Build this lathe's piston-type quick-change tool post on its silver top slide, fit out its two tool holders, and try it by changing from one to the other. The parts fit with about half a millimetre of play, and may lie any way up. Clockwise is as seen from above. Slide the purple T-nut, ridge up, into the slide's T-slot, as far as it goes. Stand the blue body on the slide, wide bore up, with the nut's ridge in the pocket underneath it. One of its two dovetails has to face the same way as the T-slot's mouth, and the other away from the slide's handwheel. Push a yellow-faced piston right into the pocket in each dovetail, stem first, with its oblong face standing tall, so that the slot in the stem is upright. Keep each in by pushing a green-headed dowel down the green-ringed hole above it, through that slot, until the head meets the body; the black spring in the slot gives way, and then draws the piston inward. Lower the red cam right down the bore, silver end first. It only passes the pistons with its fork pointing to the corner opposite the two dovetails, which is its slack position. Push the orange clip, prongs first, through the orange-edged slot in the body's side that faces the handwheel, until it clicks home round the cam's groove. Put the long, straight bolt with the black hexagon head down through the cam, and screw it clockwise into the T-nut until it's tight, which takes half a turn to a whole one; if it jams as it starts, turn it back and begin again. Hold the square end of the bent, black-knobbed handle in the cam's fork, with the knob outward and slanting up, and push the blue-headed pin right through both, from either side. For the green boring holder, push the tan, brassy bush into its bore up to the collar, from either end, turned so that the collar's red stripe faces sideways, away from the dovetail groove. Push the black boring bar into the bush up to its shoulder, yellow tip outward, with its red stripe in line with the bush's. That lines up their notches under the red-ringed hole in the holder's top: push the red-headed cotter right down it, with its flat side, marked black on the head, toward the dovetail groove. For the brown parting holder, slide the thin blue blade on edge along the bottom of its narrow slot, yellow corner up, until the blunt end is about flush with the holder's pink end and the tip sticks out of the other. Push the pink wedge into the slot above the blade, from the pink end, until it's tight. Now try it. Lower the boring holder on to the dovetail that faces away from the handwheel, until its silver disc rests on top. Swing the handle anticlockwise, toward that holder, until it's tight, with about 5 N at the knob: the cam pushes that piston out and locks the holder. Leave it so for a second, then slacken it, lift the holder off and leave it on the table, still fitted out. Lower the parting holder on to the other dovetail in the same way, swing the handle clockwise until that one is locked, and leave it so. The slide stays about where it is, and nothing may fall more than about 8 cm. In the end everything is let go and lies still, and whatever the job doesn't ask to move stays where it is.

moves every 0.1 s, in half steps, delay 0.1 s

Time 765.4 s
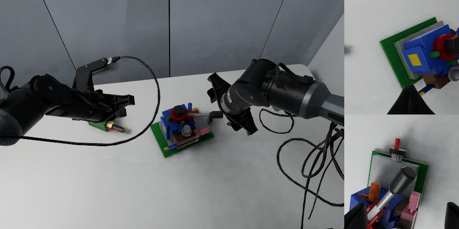C556 R537634335494593537556534424066 L473628330541581543590457496000

L506498543543498526500
L520502549545502522500
L538508549548508518500
L552518547548512516500
L565532541544514516500
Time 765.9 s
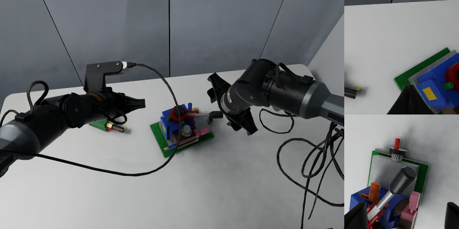C556 R537634335494593537556534424066 L475628338529571565595474485000

L572540534543516514500
L557534524533512508500
L559536514531514506500
L560540506529514506500
L560542502527514506500
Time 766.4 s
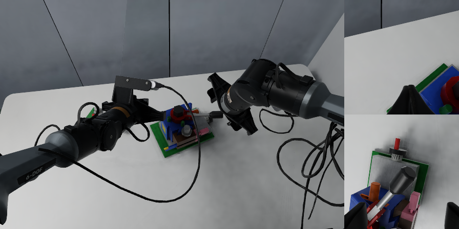C556 R537634335494593537556534424066 L487636343531557577595487471000

L542530500522510505500
L535520497520510503500
L531518494518508502500
L533518492516510502500
L532518490516510504500
